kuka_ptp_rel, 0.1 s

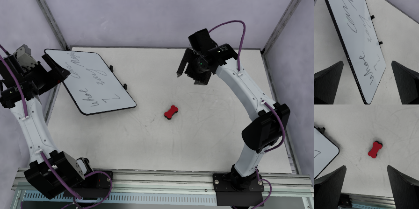R joints 28 102 106 -62 5 46, 366 -95 244, 50 18 -85, -23 -92 -33, 73. L joints 33 68 73 -42 32 -12, 314 399 304, 86 -6 -51, 22 -85 47, 84. Camera -174 14 960, 50 2 -87, 2 -100 0

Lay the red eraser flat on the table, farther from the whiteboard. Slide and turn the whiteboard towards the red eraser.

R: PTP_REL {A1 0.43, A2 2.05, A3 0.84, A4 -1.35, A5 -0.34, A6 2.06}
R: GRIP(72.9)
L: PTP_REL {A1 1.21, A2 1.10, A3 -0.05, A4 -0.68, A5 1.54, A6 -0.07}
L: GRIP(82.8)
